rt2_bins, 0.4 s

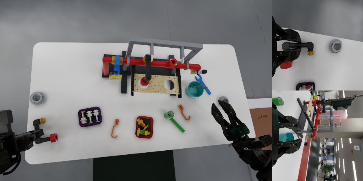R 403 -293 181, 92 38 -10, 38 -93 0, 28. L 340 498 33, 28 -6 -96, 14 -98 11, 18. Camera 306 191 850, 24 -17 -95, -7 -98 16

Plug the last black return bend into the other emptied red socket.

0 127 130 128 129 128 128 178 129 126 136 127 128 127 255
